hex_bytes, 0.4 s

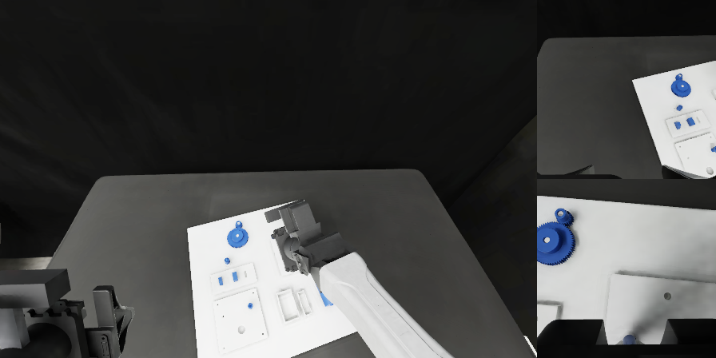R 63 595 210, -19 87 45, 92 1 38, 13. L -255 414 56, -3 65 76, 100 0 3, 74. Camera 642, 1 77 63, 100 -1 0

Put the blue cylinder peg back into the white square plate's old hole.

8CB7FE73A80D8998078DE80080080080080080000E
